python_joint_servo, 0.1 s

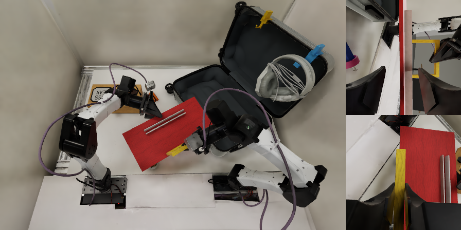R joints 48 58 70 -60 -46 -65, 81 -56 284, -24 82 -52, 80 48 38, 14. L joints -18 98 71 -34 78 -18, 251 45 226, -20 -96 -19, -25 -14 96, 56. Camera -180 5 950, 52 -2 -86, -2 -100 2
right.servo_j([0.846, 1.018, 1.214, -1.044, -0.810, -1.136])
right.gripper.move(0.014)
left.servo_j([-0.311, 1.703, 1.236, -0.597, 1.354, -0.308])
left.gripper.move(0.056)

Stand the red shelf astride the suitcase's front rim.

right.gripper.move(0.000)
left.gripper.move(0.017)
